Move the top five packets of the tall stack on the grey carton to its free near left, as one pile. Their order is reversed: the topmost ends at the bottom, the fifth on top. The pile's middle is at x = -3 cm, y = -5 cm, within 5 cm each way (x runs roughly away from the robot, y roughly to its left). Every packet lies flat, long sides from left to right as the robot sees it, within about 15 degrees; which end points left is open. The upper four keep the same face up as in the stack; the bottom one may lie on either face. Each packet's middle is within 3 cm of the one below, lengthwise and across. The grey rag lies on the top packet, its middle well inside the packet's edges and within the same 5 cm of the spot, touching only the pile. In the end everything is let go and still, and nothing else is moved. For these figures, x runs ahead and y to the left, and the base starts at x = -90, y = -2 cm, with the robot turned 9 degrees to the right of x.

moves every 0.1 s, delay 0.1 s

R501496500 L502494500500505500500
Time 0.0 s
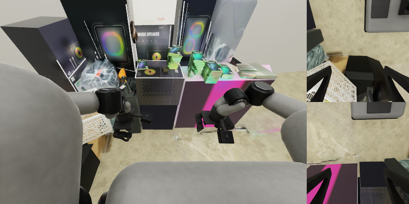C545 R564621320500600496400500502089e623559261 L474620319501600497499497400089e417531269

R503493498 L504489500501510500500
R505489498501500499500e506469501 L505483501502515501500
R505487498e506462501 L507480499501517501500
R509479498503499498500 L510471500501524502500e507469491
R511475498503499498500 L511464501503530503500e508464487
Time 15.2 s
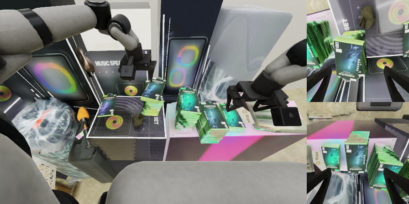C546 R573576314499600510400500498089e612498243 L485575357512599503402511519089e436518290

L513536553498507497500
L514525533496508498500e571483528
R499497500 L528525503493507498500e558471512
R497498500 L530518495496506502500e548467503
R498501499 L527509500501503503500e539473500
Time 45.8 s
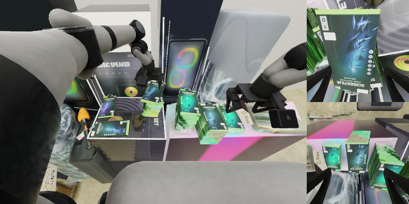C546 R577577318500599510400500500089e616498247 L501595374510600498405510529089e467521311

L502498500
L500498500
hold
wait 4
L501501499
L503503499500500502500
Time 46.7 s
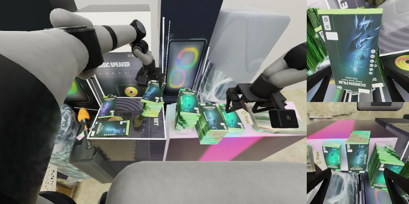C546 R577577318500599510400500500089e616498247 L502595374510599498405510529089e467521311

L504505499501500504500
L508505499501500504500
L508503499
L506501499501500502500
L502500500
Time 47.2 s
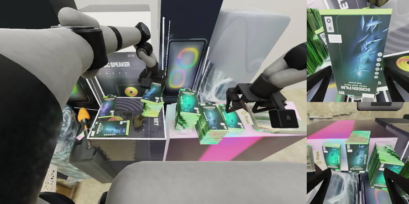C546 R577577318500599510400500500089e616498247 L504598373505600499404505529089e470521311

hold
L502499500
L502499500
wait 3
L502500499
L502500499
L503500499
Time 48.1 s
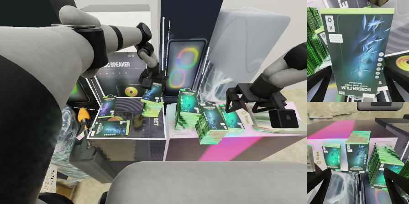C546 R577577318500599510400500500089e616498247 L505598373504600499404504529089e470520310

L504499499
L505500499501500502500
L504501499502500504500
L504501499502501504500
L504501499502501504500
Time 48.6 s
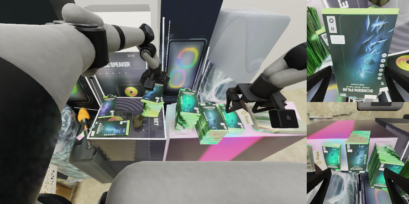C546 R577577318500599510400500500089e616498247 L506599372500600501404499529089e471519310

L502501500501500504500
hold
L501499500500500501487
L498499500500500500487
L498499500500500500491
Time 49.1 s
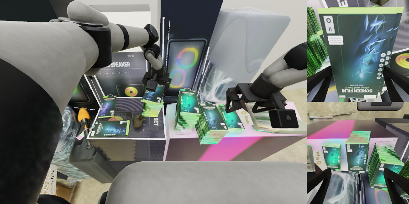C546 R577577318500599510400500500089e616498247 L507599372496600502405496529085e473518310

L498499500500500500492
L498499500500500500492
L499493500
L499486500
L500481500
L499481500
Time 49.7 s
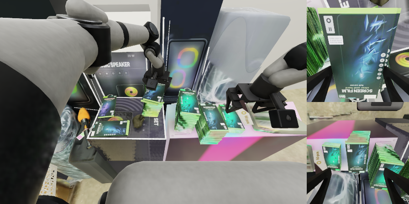C546 R577577318500599510400500500089e616498247 L508595372497600502405496530085e473517310

L498489500
L498495500e505495499
L497499500
hold
L504498500
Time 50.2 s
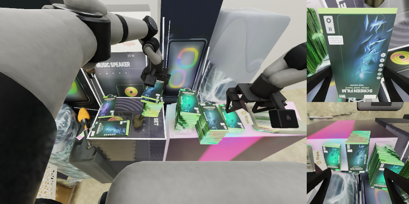C546 R577577318500599510400500500089e616498247 L506593372495600502404495529085e474515309

L504498500
L502499500
hold
hold
hold
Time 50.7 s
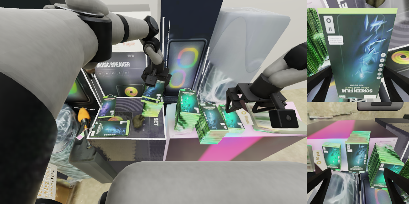C546 R577577318500599510400500500089e616498247 L507593372496600502405495529085e473514308

L496499498500496500490
L492499495500492500490
L483499491501485501490
L476499489501481501490
L469498485501475501490
L465498483501470500490
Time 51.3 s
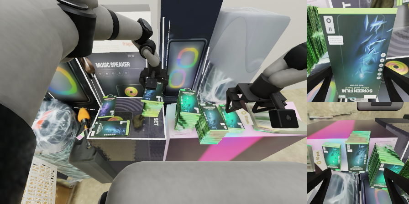C546 R577577318500599510400500500089e616498247 L502594367497600502400497504085e467508303

L461499480501469500490
L461498480501468500490
L462498478500468500490
L463499478500468500490
L463500478500468500490
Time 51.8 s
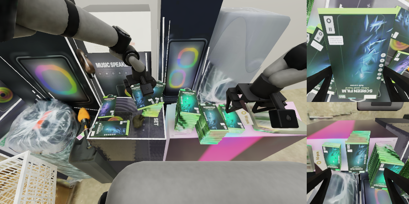C546 R577577318500599510400500500089e616498247 L485594357498600502413499451085e453498290

L463500477500468500490
L463504476499467500490e474494472
L464508475499467500490e474498474
L463518473499467499490
L464527472499468498490
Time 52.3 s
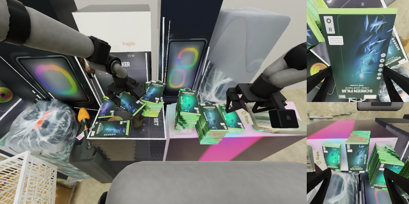C546 R577577318500599510400500500089e616498247 L468597347497600502451500413085e443496279

L463535471499468498490
L465539472499468499490
L469545472498472499490e475524497
L473547474498475498490e475529500
L483541481498485498490
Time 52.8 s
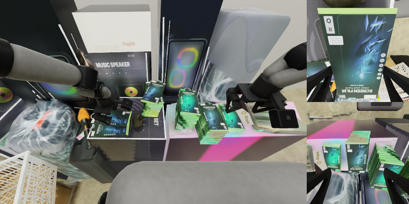C546 R577577318500599510400500500089e616498247 L452616338499600503499503400085e435502276

L492534486498493499490
L498522495
L501515497
L501508497499499500514
L500503497499499500506
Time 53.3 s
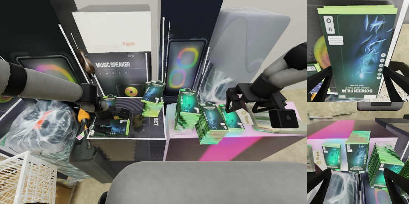C546 R577577318500599510400500500089e616498247 L450626334499600501504502400086e432509279

L500501498499498500505
L499501498
L499501498
L499501497
L500501497
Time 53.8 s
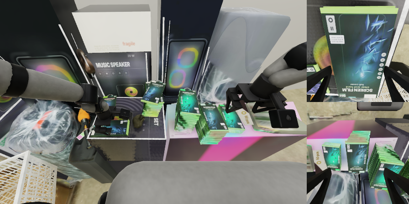C546 R577577318500599510400500500089e616498247 L450626335499600501505501400089e432509280

L500500498
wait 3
L500494499
L500488499
L504474504500506500500
L506464507500511499500
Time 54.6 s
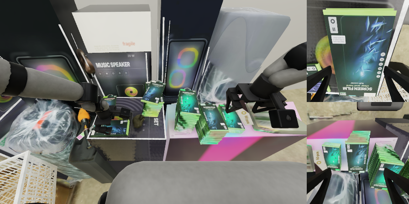C546 R577577318500599510400500500089e616498247 L451623335500600500504500400089e432507278

L510461515502520499500
L513464518502526499500e499488488
L516466520502528498500e499492493
L516465521502528498500
L513467520502529499500
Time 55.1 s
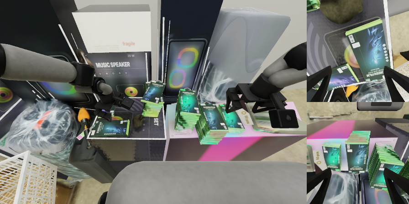C546 R577577318500599510400500500089e616498247 L459606343505600502462504408089e433502275

L515466523502529499500
L519470524502529499500
L519475523502529499500
L519483522502530499500
L519489522501530500500
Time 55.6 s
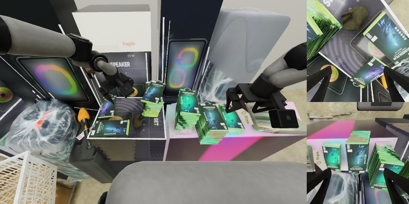C546 R577577318500599510400500500089e616498247 L469591355510599504421510439089e438502281

L521494522501529499500
L524495523501530499500
L524497523501530499500
L524497524501530498500e521526536
L525498523500529498500e525530536
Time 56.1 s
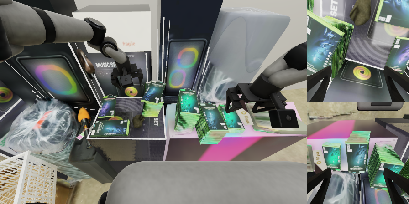C546 R577577318500599510400500500089e616498247 L479587368512599501402512487089e447510297

L523500522500529498500
L530509516500527499500
L538514512499526499500
L540525499499516501500
L538526493499508503500e526500505
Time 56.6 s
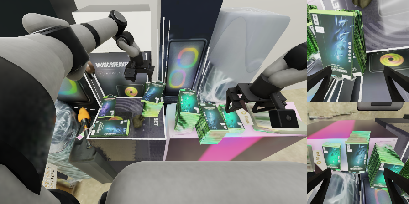C546 R577577318500599510400500500089e616498247 L494590376515599497405515526089e460522310

L527519494501503504500e518494500
L515509496501501503500
L504497503502500502500
L498498501
L497499500
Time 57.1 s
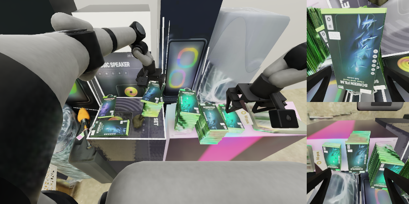C546 R576577316500599510400500500089e614497245 L501596371512599497405512529089e465522308

L495499501
L495499501
L495499501
L496499500
L497499500
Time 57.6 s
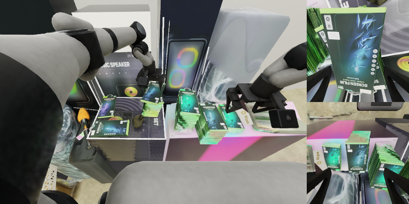C546 R576577316500599510400500500089e614497245 L501596371511599497405511529089e465522309

hold
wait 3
L501501500501499501500
L502503499501499502500
L505503499501499503500
L508503499502500503500
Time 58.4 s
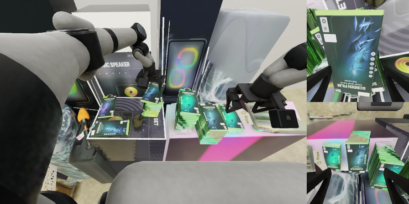C546 R576577316500599510400500500089e614497245 L499598371507600498404507528089e466521308

L510502499502500502500
L510501498501500501500
L508499499
L507498500
L505498500
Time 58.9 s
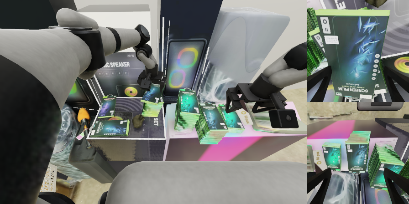C546 R576577316500599510400500500089e614497245 L501599370503600499404503528089e467520308

L505499500
L504499500
L504499500
L504499500e505497500
L503498500
L503498500
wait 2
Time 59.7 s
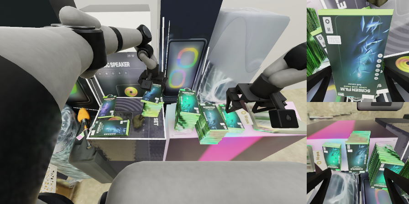C546 R576577316500599510400500500089e614497245 L502599370503600500404503528089e468520308

hold
L503499500
L506499499
L507500498501501501500
L505501498501501504500
L503502498501501506500
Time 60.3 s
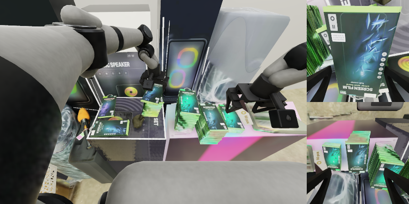C546 R576577316500599510400500500089e614497245 L504599370503600500404503528089e469519308

L503502499502501506500
L502501500501501504500
L500500499501501503500
L500500499500501503487
L499500499500500502487
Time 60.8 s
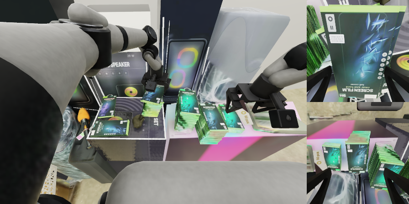C546 R576577316500599510400500500089e614497245 L505600370498600502404498528086e471519308

L500500499500500501491
L499500499500501501492
L498500499500501501492
L499493499
L500487500
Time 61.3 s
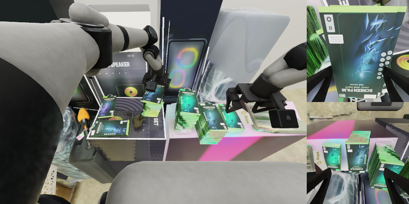C546 R576577316500599510400500500089e614497245 L505599370497600502404497528085e472518307

L500482500
L500481501
L500487500
L500494500
hold
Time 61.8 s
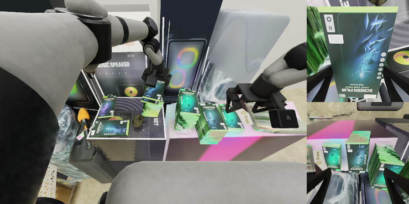C546 R576577316500599510400500500089e614497245 L506593370497600502404497528085e472515306

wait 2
L495499497500496500490
L492499494500492500490
L484498493501486500490
L478496491502481500490
L471497486502475500490
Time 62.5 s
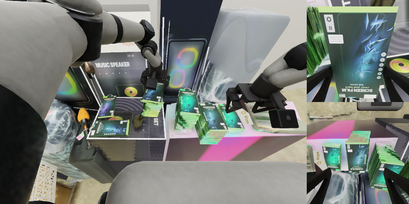C546 R576577316500599510400500500089e614497245 L502595366497600501401497512085e466510302

L466496484502471499490
L463495483502469499490
L463495483502468499490
L465496482501468499490
L466497481501469499490
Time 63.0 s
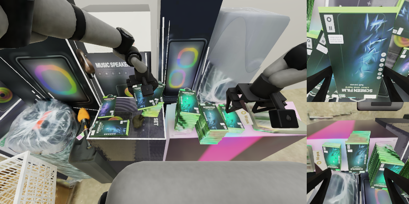C546 R576577316500599510400500500089e614497245 L486595356498600501408499460085e453500290

L466497481502469499490
L466497480502469499490
L466499481502469499490
L467503481502469499490e476497474
L467513480502468499490e475503478
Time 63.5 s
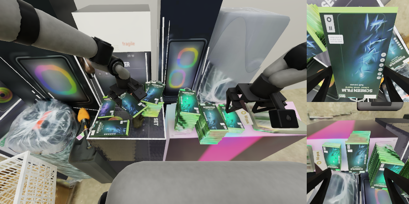C546 R576577316500599510400500500089e614497245 L469597345497600501443499418085e443495278

L466520479502468498490
L466528478501469498490
L465533475501469498490
L470537479501472498490
L474540481501476499490e479525500
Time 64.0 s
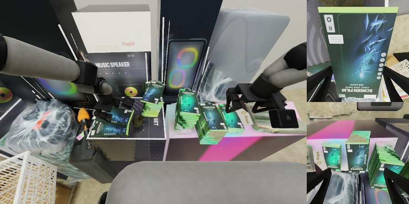C546 R576577316500599510400500500089e614497245 L452610335499600502493502400085e434500272

L484536488500486500490e483525505
L493530494500494499490
L498520501
L498512506
L501505506502501500514
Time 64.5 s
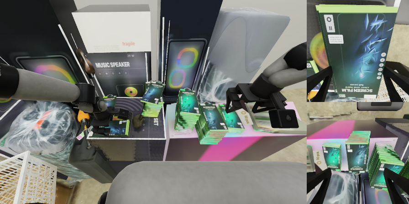C546 R576577316500599510400500500089e614497245 L447624330500600500507500400085e429508274

L501501506502501500506
L500499505502501501505
L500498505
L500498505
L500498504
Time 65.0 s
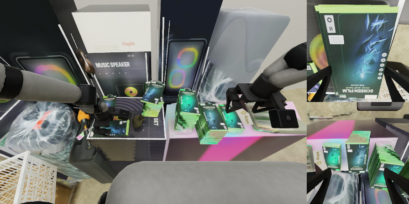C546 R576577316500599510400500500089e614497245 L448625330499600501506501400089e429509275

L500498503
L500499502
hold
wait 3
L499494500
L500488500
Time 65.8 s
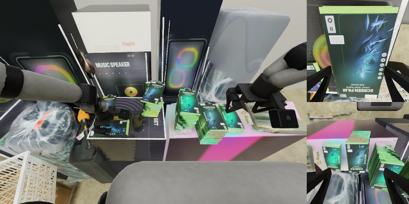C546 R576577316500599510400500500089e614497245 L448625331499600502506502400089e429508275

L503475503500505499500
L507465505500510499500
L512463512501519498500
L516468514501525498500
L517471516500528498500
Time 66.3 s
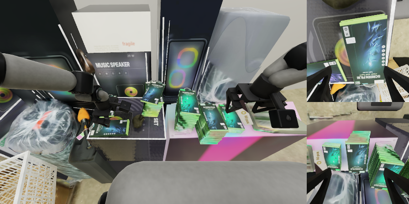C546 R576577316500599510400500500089e614497245 L453611337502600505481505402089e430502271

L516470519500528499500e501495499
L520468521501529499500e501497503
L518471518501528498500
L513480515499528499500
L518481519500529499500
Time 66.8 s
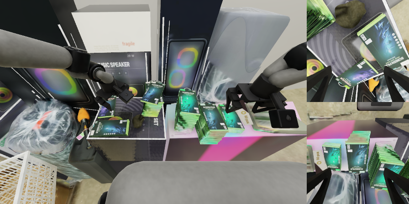C546 R576577316500599510400500499089e614497245 L461596348508600506436509424089e433501274

L523484521501529499500
L522491519500529499500
L522495520499529499500
L524497521499529499500
L526498521500529498500
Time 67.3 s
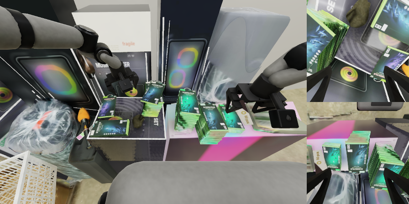C546 R576577316500599510400500500089e614497245 L472589360511599503407512465089e440506287

L526498521500529498500
L526498521500529498500
L527498521500530498500
L534506516499528498500
L539515511499525499500
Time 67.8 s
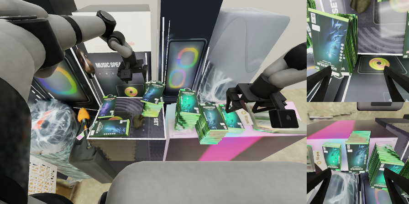C546 R576577316500599510400500500089e614497245 L484585374514599501402514515089e453517303

L541527498498515501500
L540530489498506502500
L525520491500502503500
L515508496502501503500e511490498
L506500499501500503500e509488498
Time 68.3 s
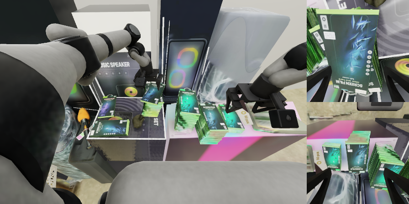C546 R576577316500599510400500500089e614497245 L498598372511599498404511527089e462525309

L505496499
L501495500
L498498499
L498499499
L498499498
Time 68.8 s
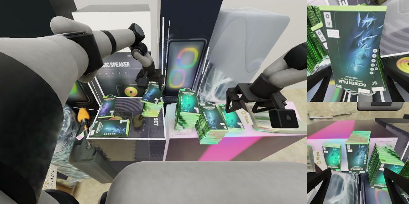C546 R576577316500599510400500500089e614497245 L500597372511599498404511527089e464523309

L499498499
hold
hold
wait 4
L501501499501501501500
L502503499501501502500
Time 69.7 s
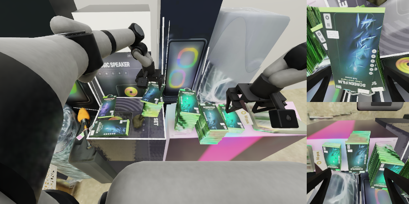C546 R576577316500599510400500500089e614497245 L500597371510599498405511528089e464523309

L503504498501501503500
L504505499501500504500
L507504499502501504500
L510502499
L506500499
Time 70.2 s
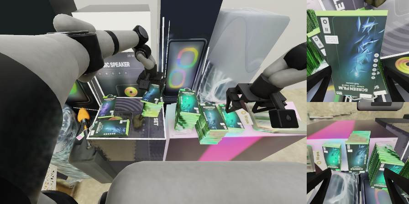C546 R576577316500599510400500500089e614497245 L501599370504600499405504530089e465522308

L503500501e506495500
Le505496500
L502499502
L501499502
L501499502
